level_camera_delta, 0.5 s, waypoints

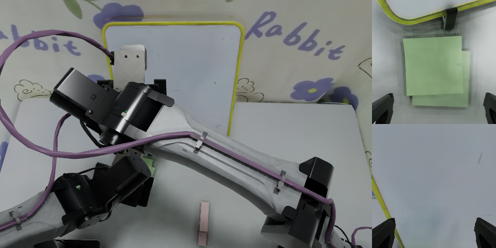R -99 480 283, 0 64 77, 100 -1 1, 74. L -141 667 128, 10 91 39, 97 0 -26, 86. Camera 728, 0 92 38, 100 0 0

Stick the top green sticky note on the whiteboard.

R500500500500499501499 L506524542512495498501
